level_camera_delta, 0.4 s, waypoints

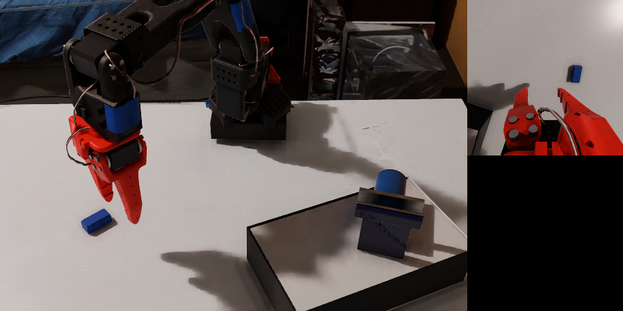R -124 373 380, -5 100 -4, -71 -1 70, 36. Camera 447, -2 64 77, 100 2 0

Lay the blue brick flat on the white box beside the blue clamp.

R457530539504511496495
